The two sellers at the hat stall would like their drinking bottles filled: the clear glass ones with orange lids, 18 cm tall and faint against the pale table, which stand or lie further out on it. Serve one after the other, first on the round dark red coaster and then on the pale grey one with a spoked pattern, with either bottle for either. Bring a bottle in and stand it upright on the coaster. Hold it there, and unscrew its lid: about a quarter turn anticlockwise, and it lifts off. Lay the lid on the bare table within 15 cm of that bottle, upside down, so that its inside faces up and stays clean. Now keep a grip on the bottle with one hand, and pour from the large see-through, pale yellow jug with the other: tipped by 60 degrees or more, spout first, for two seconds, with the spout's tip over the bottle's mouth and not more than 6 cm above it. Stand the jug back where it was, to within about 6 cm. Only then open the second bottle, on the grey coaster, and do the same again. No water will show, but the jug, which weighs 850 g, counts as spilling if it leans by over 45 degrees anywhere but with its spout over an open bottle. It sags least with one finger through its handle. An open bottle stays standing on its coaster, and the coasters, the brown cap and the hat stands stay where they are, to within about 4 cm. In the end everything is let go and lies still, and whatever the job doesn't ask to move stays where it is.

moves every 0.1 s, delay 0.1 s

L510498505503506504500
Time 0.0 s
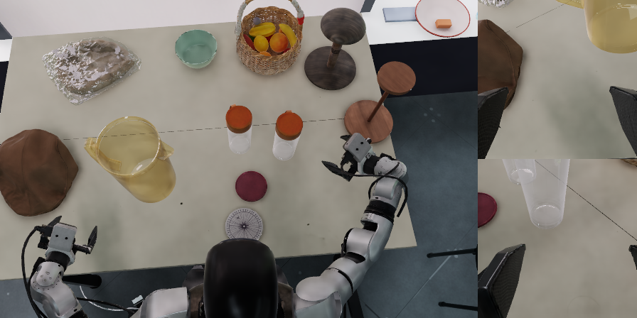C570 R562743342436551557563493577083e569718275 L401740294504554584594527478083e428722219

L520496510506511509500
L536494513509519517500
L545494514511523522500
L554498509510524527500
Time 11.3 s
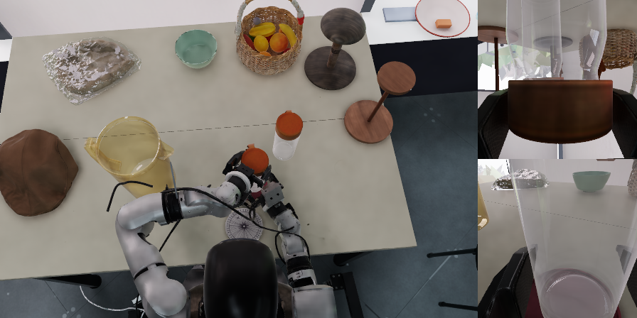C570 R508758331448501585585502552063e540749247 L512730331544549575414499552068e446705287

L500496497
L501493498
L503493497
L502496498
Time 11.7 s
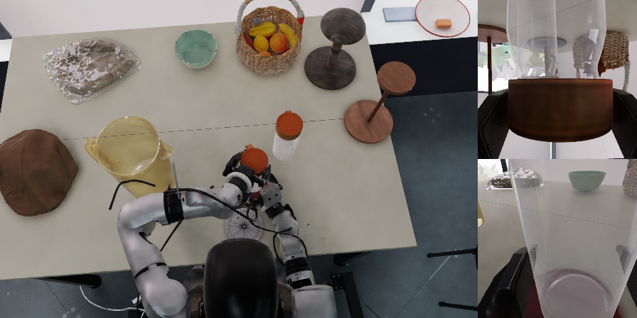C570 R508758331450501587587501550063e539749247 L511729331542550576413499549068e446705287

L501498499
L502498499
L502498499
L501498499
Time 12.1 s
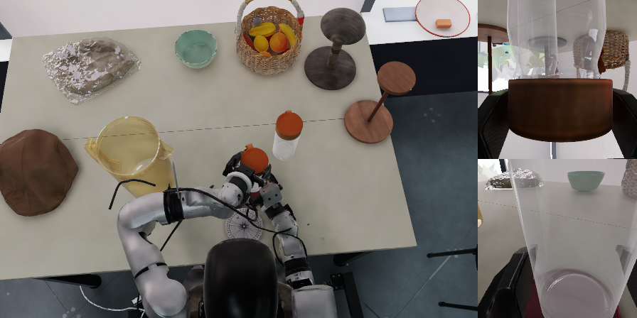C570 R508758331451501587587501549063e539749247 L511729330542550576413499549068e446704287

L501498499
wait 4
L500496500
L500493500
L500487500
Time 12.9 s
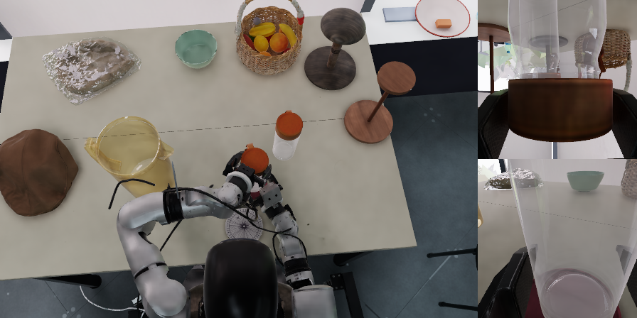C570 R508758331451501587587501549063e539749246 L512728330543550575413499550068e446703287

L500482500
L499477504499498496490
L497475507498495493490
L490477518496489484490
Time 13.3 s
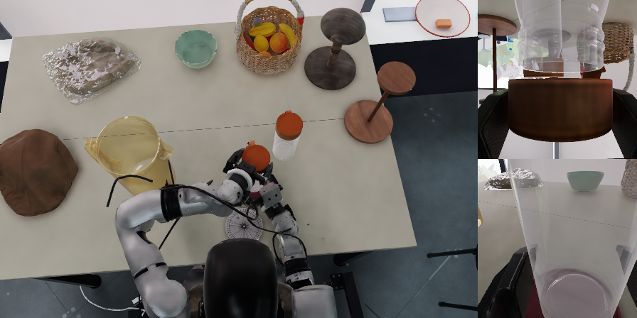C570 R508758331451501587587501549063e539749246 L512722330544550575414501550068e446700287

L485478526494485477490
L481483529491482471490
L482487527488482468490
L483492523486483467490
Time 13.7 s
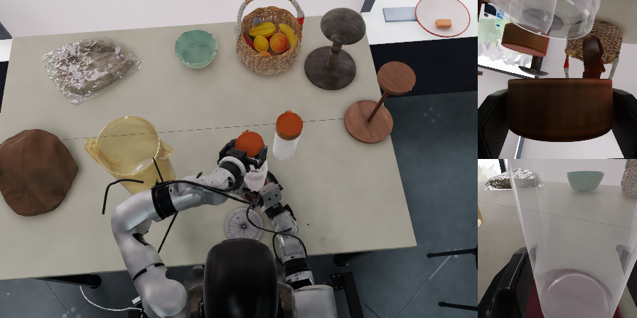C570 R508758331451501587587501549063e539749246 L508716337545545577411529535068e444702286

L484495520485483467490
L484498515484484468490
L486500512484484468490
L487502509484485467490e500527493
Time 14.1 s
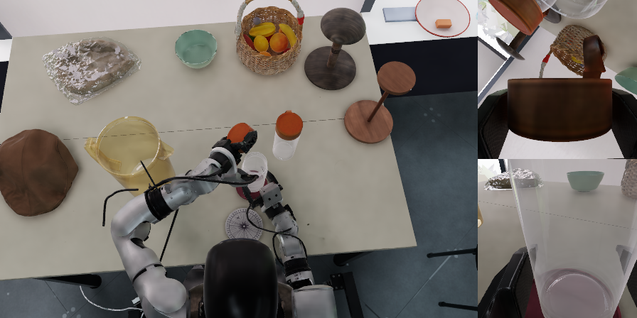C570 R508758331451501587587501549063e539749246 L503717342547543577425565509068e442709284

L488504508484485467490e502529492
L487504507485486467490
L487504506486486467490
L486508505486486467490
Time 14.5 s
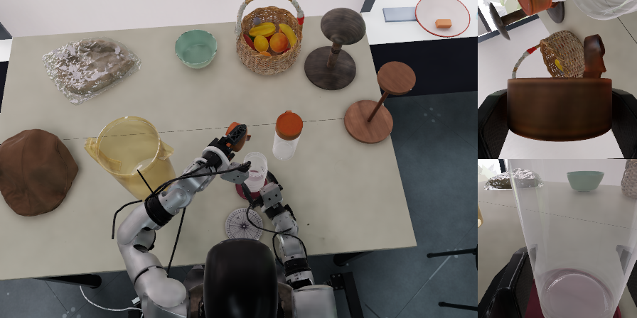C570 R508758331451501587587501549063e539749246 L499720344550539577457589483068e442719281

L487509504486486467490
L486511504486486467490
L487514503487487468490
L486519504486487468490
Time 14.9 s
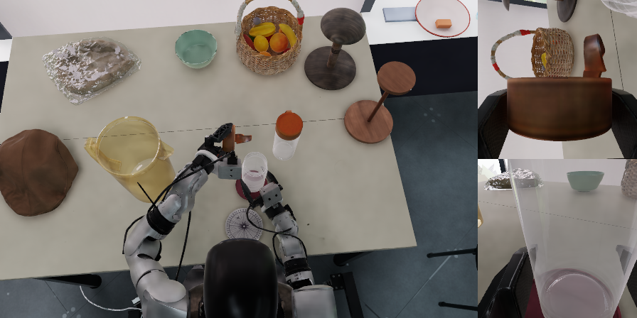C570 R508758331451501587587501549063e539749246 L494725345551532580500593463068e444729275

L486524504486487468490
L486532506485487468490
L488539506484488469490
L493541506484490469490
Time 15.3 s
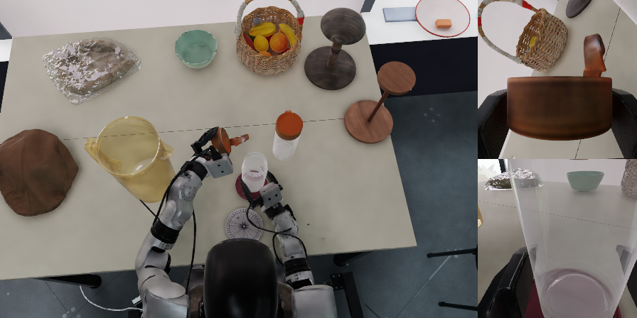C570 R508758331451501587587501549063e539749246 L489735347549526583542576451068e448737269

L497542505484491468490
L501540503484493468490
L503538501485494467490
L505533499487495467490
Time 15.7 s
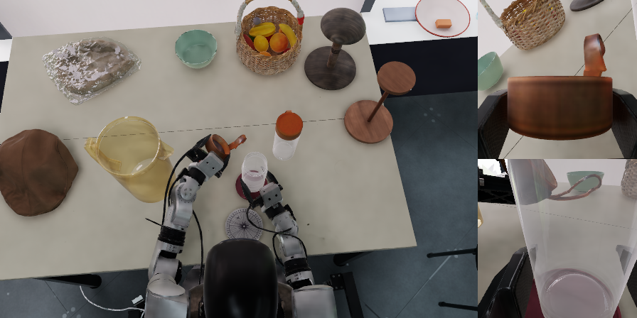C570 R508758331451501587587501549063e539749246 L487750349547523585574543447068e455742264

L507530498487496468490
L508525497490497474490
L508521497493499480490
L510514497497501490490
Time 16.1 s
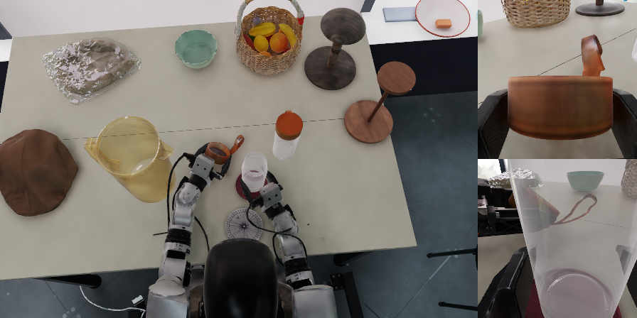C570 R508758331451501587587501549063e539749246 L486760349547518586587505451068e460744263

L510511497499503496490
L511507496501504499490
L511505497501504500490
L511502496501504500490
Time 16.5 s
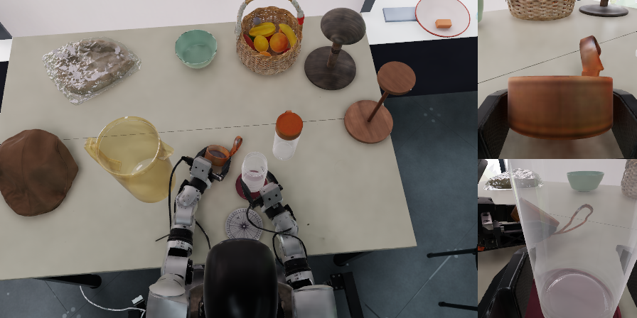C570 R508758331451501587587501549063e539749246 L486765350546517587588499453068e461743264

L511500497501504500490
L511498497501504500490
L511499496500504500490
L512498496501504500490
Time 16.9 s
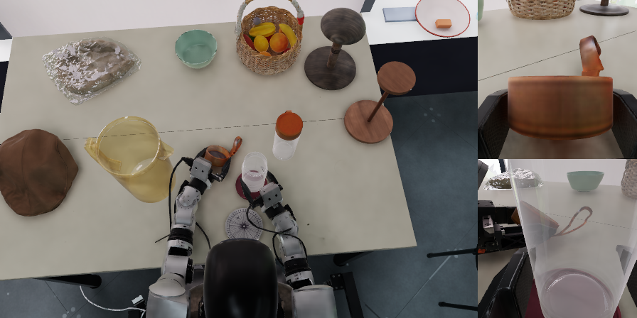C570 R508758331451501587587501549063e539749246 L486765350546516587588499453068e461743265

L512498496501504501490
L509500497500503501490
L505499498
L502501499
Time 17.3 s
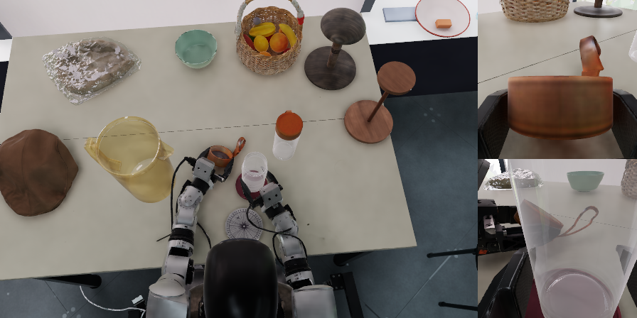C570 R508758331451501587587501549063e539749246 L488764349549516586587499451068e461743265

hold
hold
hold
L500501500500500500515
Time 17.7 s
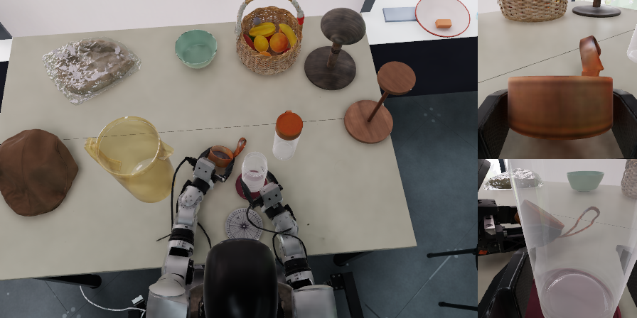C570 R508758331451501587587501549063e539749246 L489764349549516586587499450068e461743265

L500501500500500500515
L500500500500500500512
hold
hold
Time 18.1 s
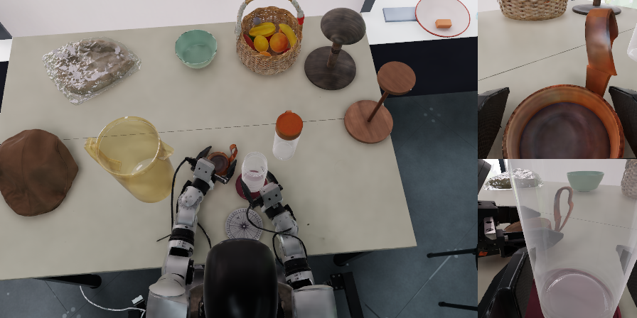C570 R508758331451501587587501549063e539749246 L489765349549516586587499450081e462743265

hold
hold
L499496498
L498492496
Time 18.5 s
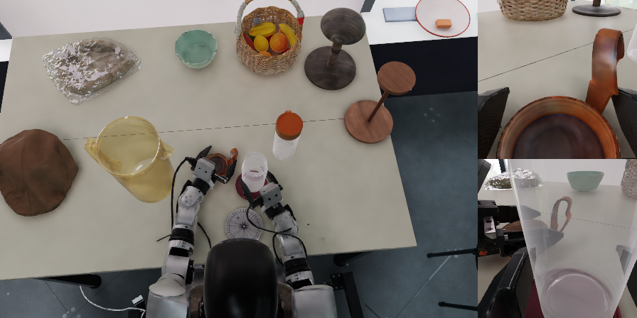C570 R508758331451501587587501549063e539749246 L489765349549516586587499450081e461744264

L496486494
L495482493
L494477492
L494475491
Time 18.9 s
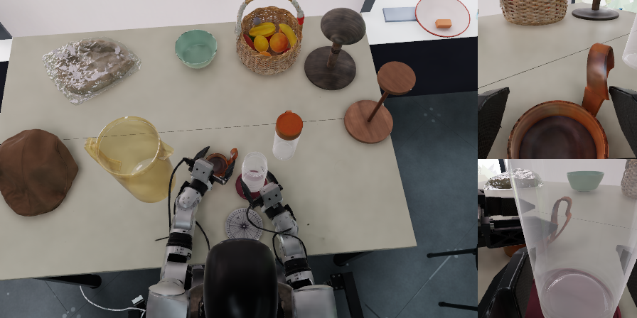C570 R508758331451501587587501549063e539749246 L487760346549516586587500451081e460745260

L492473486503498499500
L490473482505496499500
L483472469512491499460
L476471458517487498460
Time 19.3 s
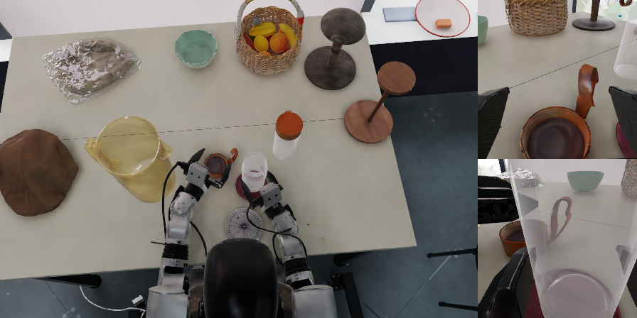C570 R508758331451501587587501549063e539749246 L484752340546513588588501453074e459747252

L472468448519486497465
L474463446519488497484
L469462448514491495495
L464463451510494494500
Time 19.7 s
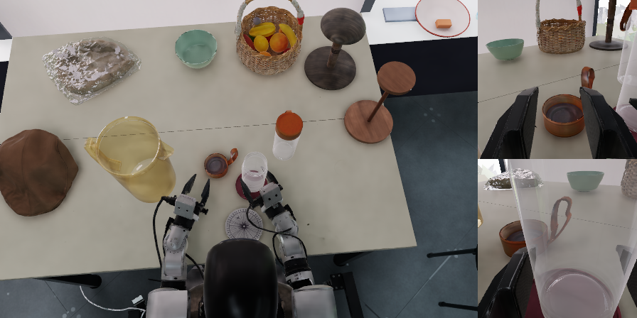C570 R508758331451501587587501549063e539749246 L474744322532497595595504468033e459747232

L454465460506496491500
L447468466504497491500
L439471476503497491500
L433476481501496492500
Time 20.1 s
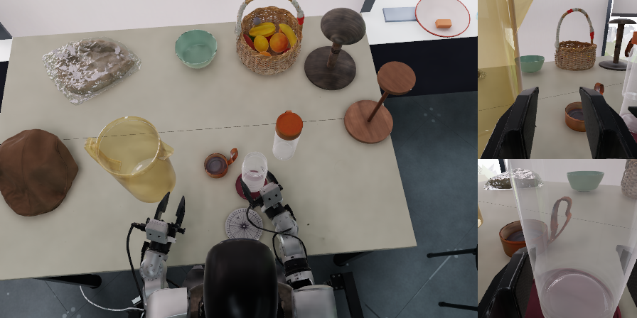C570 R508758331451501587587501549063e539749246 L459733308526487596596498474033e456742219

L429480487501495495500
L426485491500494497500
L424488497499493501500
L422489501499493505500
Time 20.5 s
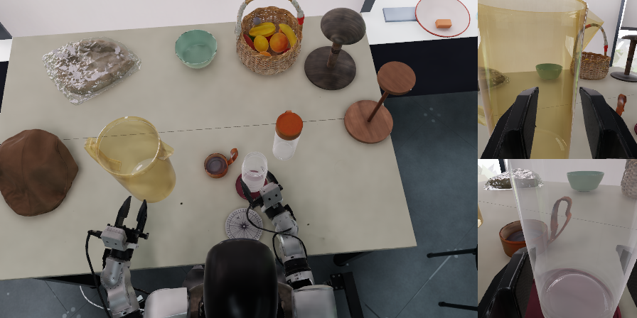C570 R508758331451501587587501549063e539749246 L437726305523484596597495476033e446738219

L428499514497492513500
L434507524495491519500
L449516531491491512500
L461522533487491500500
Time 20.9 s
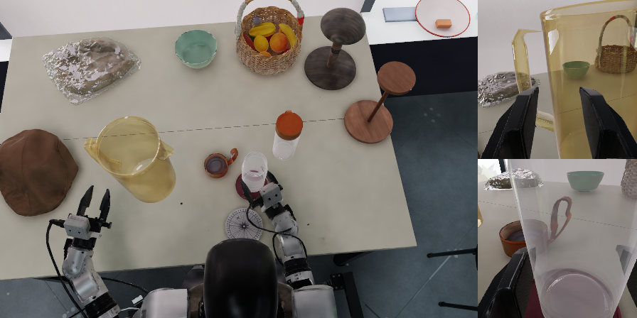C570 R508758331451501587587501549063e539749246 L416724312519488597598508481033e434735229

L475521526488493493500
L481517518490494492500
L487510507494495495500
L490504501497496498500
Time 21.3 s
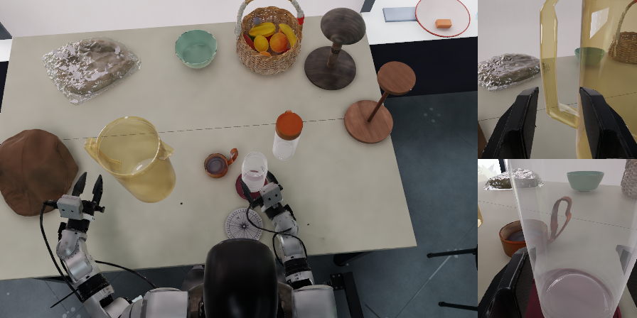C570 R508758331451501587587501549063e539749246 L410730322515498599599500485033e431734238

L491500498499497501500
L492499497
L492499497
L492498497
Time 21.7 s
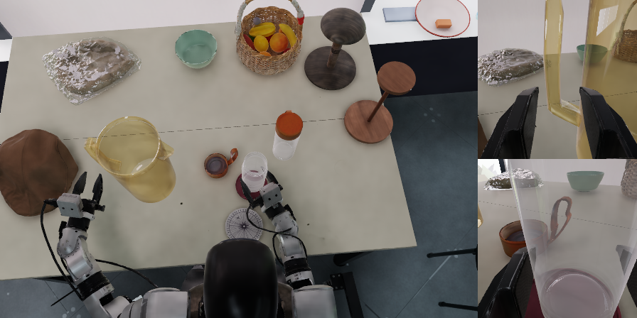C570 R508758331451501587587501549063e539749246 L409731322514500599599498486033e430734239

L493497497
L495498498
L498499499
hold
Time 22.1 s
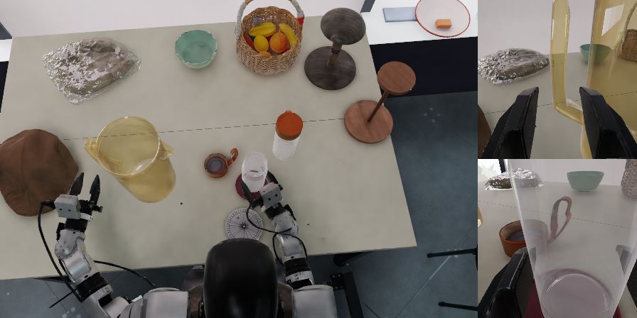C570 R508758331451501587587501549063e539749246 L407731322512500599599499488033e430733239

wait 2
L501501511
L503502522500501500500
L505504529
L505506528
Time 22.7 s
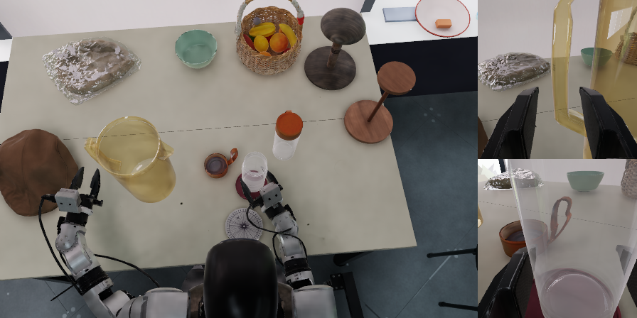C570 R508758331451501587587501549063e539749246 L408730327513498599599499487033e430733243

L505506528
L505506528
L505505524
L505505520
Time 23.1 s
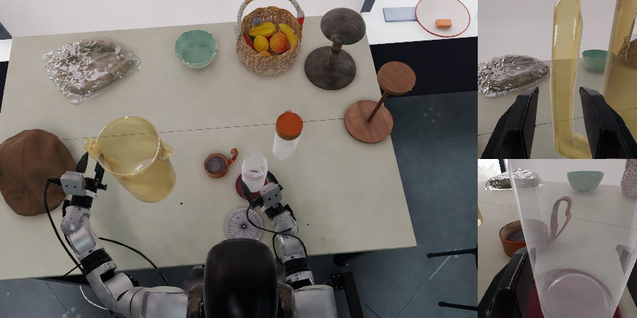C570 R508758331451501587587501549063e539749246 L409730336513498599599499487033e430732252

L504504511498501500466
L503503505499501500466
L500502502499500500480
L500502502499500500479
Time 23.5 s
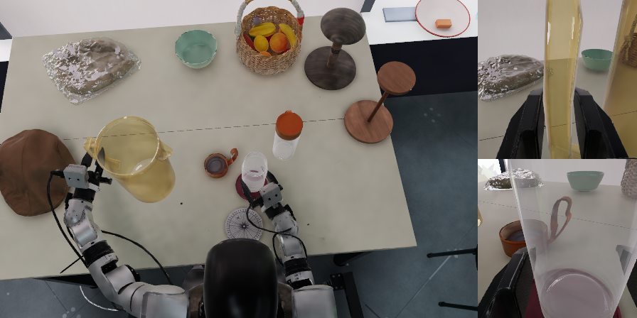C570 R508758331451501587587501549063e539749246 L410731340514499599599499486021e431731256

L500502502499500500479
L501497502
L501492501
L502484501
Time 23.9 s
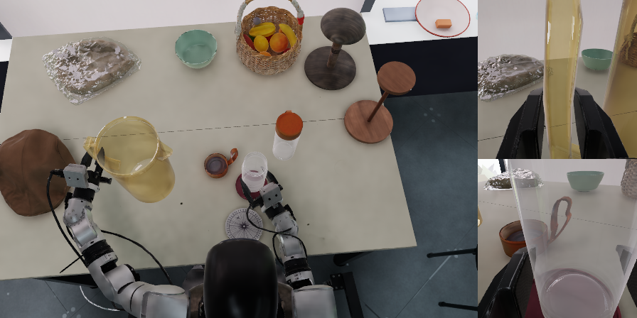C570 R508758331451501587587501549063e539749246 L410731340514500599599499486021e430731256

L503476501
L514462501503502503490
L525449501506504504490
L538442500508505508490
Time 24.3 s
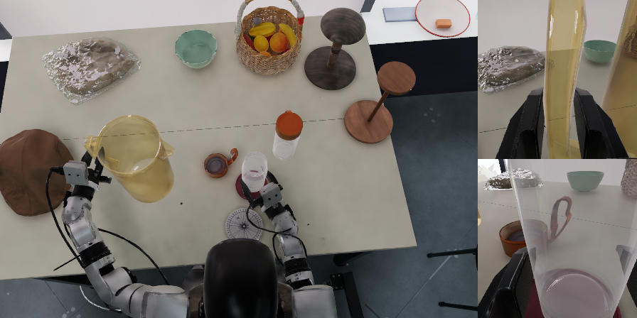C570 R508758331451501587587501549063e539749246 L411729340511508599599500488021e429730254

L546440500510505509490
L550445498511504514490
L551451497511503517490
L553457496510501520490
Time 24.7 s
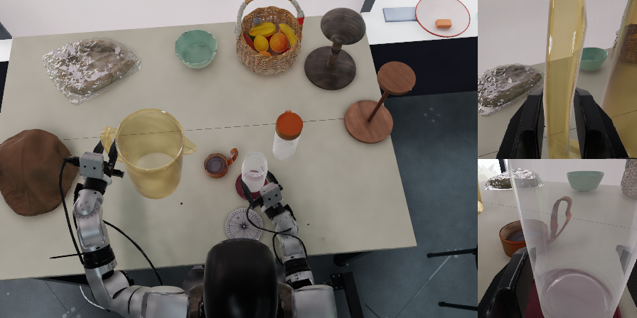C570 R508758331451501587587501549063e539749246 L424716340514508599598514485021e428729253

L552461495510499522490
L551463496511498522490
L552464498511498522490
L546467500510498519490
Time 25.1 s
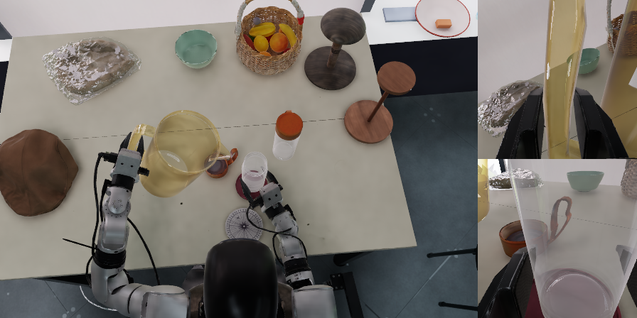C570 R508758331451501587587501549063e539749246 L442710339512508599591538486021e428727256

L541471501509499517490
L528477501508499512490
L519479501508499508490
L509479501508499504490
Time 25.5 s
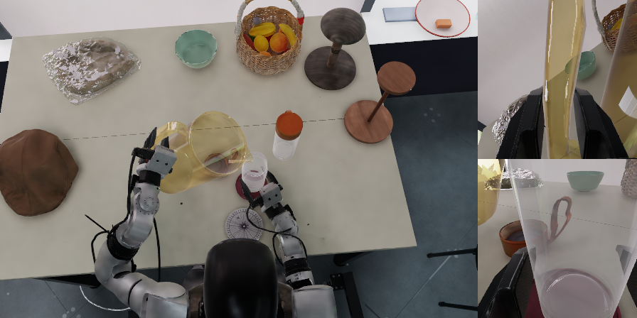C570 R508758331451501587587501549063e539749246 L455706340511509599582555486021e429724264

L504478501509499501490
L502477501510500499490
L501477500509500499490
L501477500509500499490
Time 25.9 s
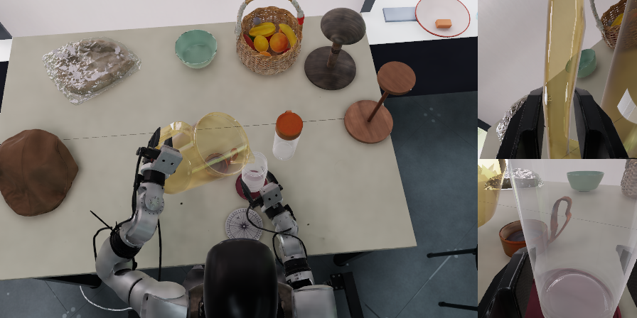C570 R508758331451501587587501549063e539749246 L457706340510510599580558486021e430723266

L501478500509500498490
L500480500508500499490
L500484500506500499490e498496501
L500491500503500500490
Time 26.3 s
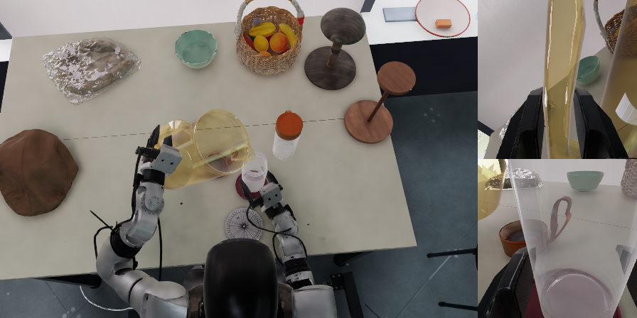C570 R508758331451501587587501549063e539749246 L457702340510504599581558490021e430723266

L500497500
L502502500
hold
hold
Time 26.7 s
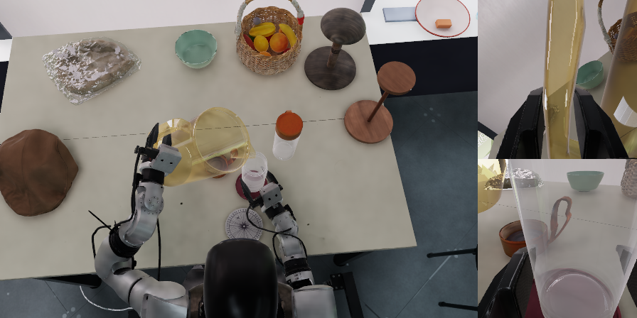C570 R508758331451501587587501549063e539749246 L457701340510502599581558491021e430722267

hold
hold
hold
L503494500501500504490
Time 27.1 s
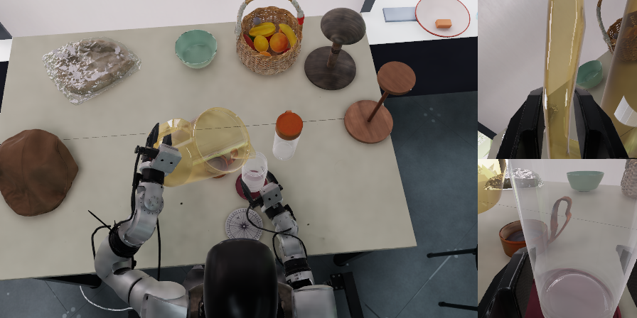C570 R508758331451501587587501549063e539749246 L457701340510503599581558490021e430721267

L505489500501500508490
L509483499501499514490
L512482498501499518490
L515482498500499520490
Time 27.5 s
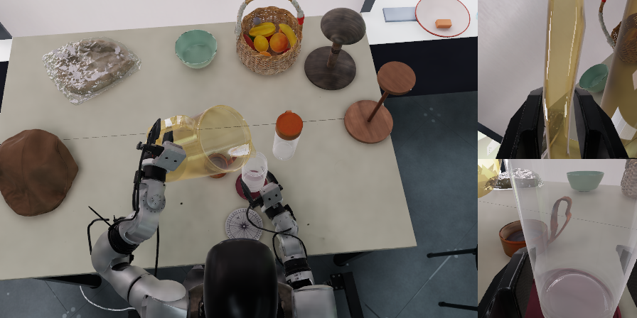C570 R508758331451501587587501549063e539749246 L460694340511500599574567492021e429716270

L515483499499498520490
L515485500499498520490
L514486500499497520490
L511490501499496518490
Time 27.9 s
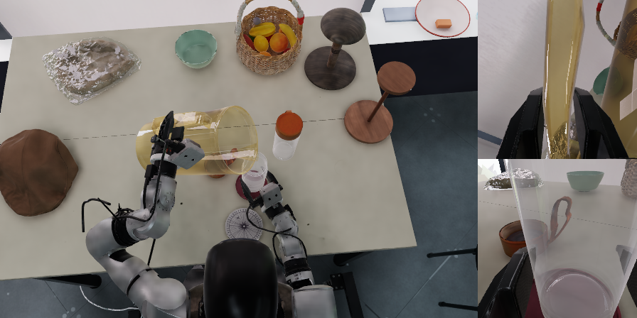C570 R508758331451501587587501549063e539749246 L468685339514500599555583492021e431703276

L508491502500494516490
L502495504500494511490
L498497505500494508490e505481501
L494499505500494504490e502488499
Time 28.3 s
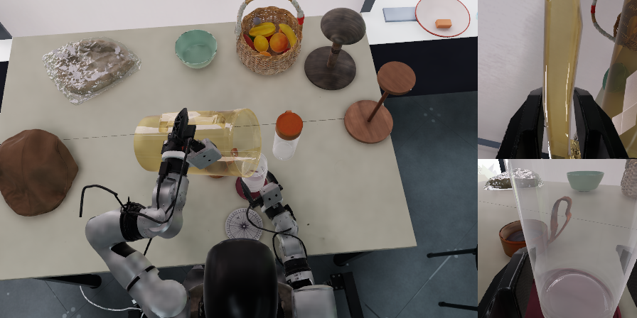C570 R508758331451501587587501549063e539749246 L475680338515502599539592493021e434694279

L493501504499495502490
L492502504499496500490
L491500503500496500490
L491497503502495499490
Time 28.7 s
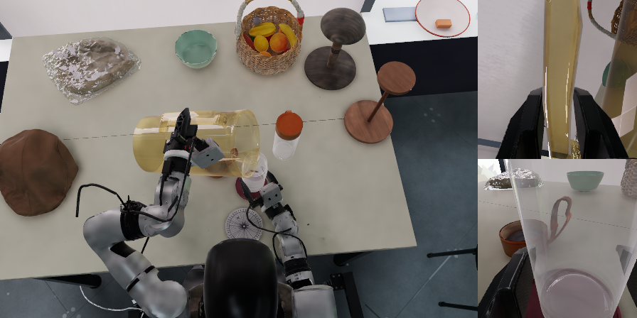C570 R508758331451501587587501549063e539749246 L475681338514504599536593491021e434691279

L491497503501495499490
L492497503501496499490
L494497502501497500490
L497497501
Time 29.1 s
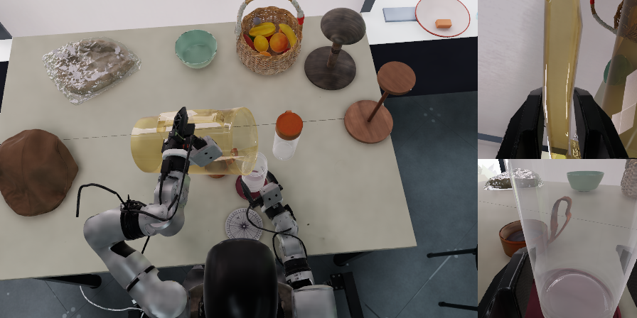C570 R508758331451501587587501549063e539749246 L473681339511504599537593492021e435691279

L499498500
hold
hold
hold
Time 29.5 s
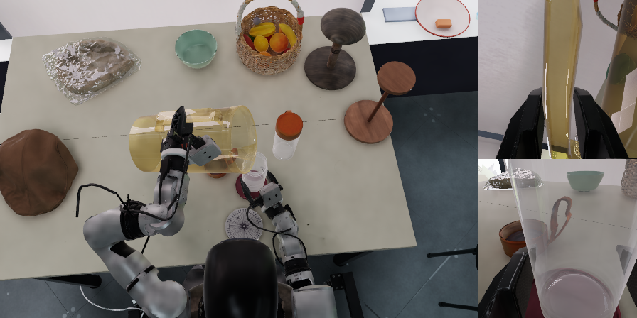C570 R508758331451501587587501549063e539749246 L473681339510503599537593493021e434691279

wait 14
L493506501500500494490
L486512501499500489490
L479520502498501482490
L475522501499501478490
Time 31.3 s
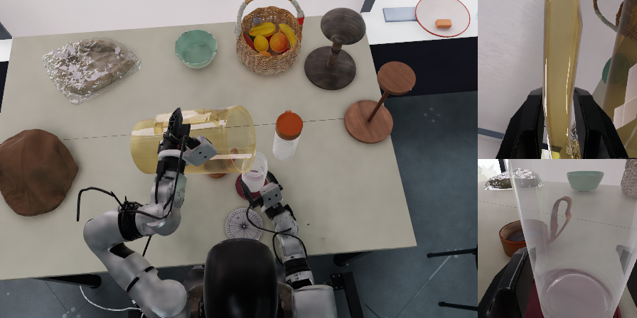C570 R508758331451501587587501549063e539749246 L469685340509504600544589493021e432696277

L478522500500502475490
L481519499501502475490e485531476
L485516498502502474490e489528476
L489518499502503473490
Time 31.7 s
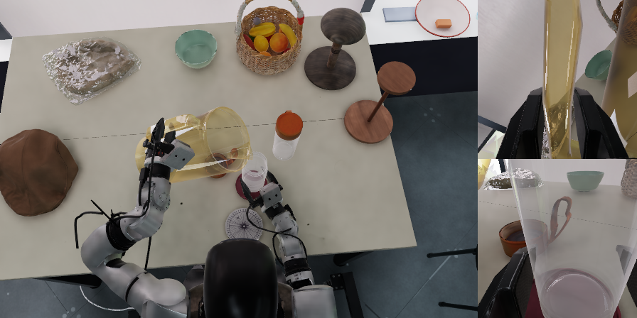C570 R508758331451501587587501549063e539749246 L459697341507505600567574492021e427710269

L478515498501504475490
L466508497501505477490
L455500498502505478490
L455496500503507476490
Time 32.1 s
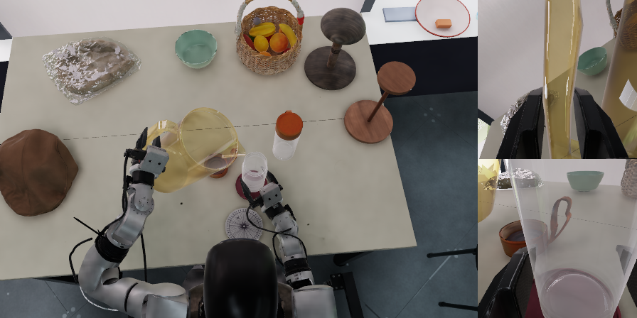C570 R508758331451501587587501549063e539749246 L447707340505507600585552492021e424718258

L457496503504510475490
L456500504503510474490
L457507504502509476490
L458511504501508477490
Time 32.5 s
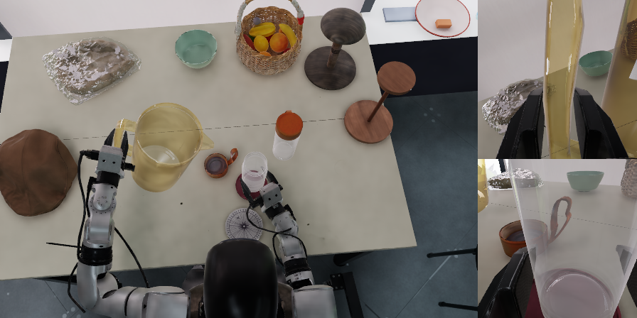C570 R508758331451501587587501549063e539749246 L428711342509505599596527490021e424722252

L462515503501507480490
L466516502502506482490
L472518501503505487490
L476521500503504490490
